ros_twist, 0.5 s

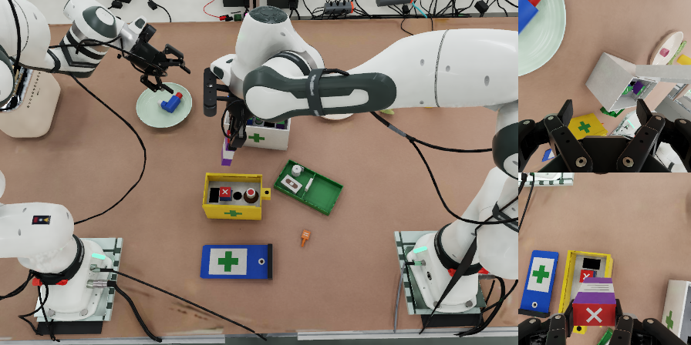R 247 66 286, -16 26 -95, 99 6 -15, 45. L 525 235 183, -18 -69 -70, 40 -70 59, 84. Camera -231 7 1070, 44 -1 -90, -3 -100 0

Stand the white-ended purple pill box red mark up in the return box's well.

right_twist: {linear: {x: -0.092, y: 0.082, z: -0.044}, angular: {x: -0.37, y: -0.22, z: -0.13}}
right_gripper: {position: 0.005}
left_twist: {linear: {x: 0.007, y: 0.044, z: -0.027}, angular: {x: 0.30, y: -0.32, z: -0.30}}
left_gripper: {position: 0.084}
